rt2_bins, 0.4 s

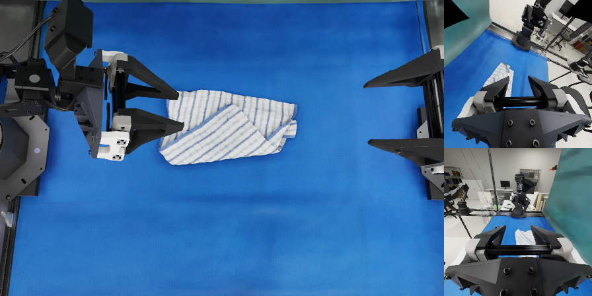R -4 -181 280, -2 100 -4, 100 2 4, 66. L 12 85 240, 3 -90 -43, -91 -20 37, 50. Camera -134 7 675, 21 1 -98, 1 -100 -1

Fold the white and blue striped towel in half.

0 128 128 128 128 128 128 0 132 102 115 150 150 143 81
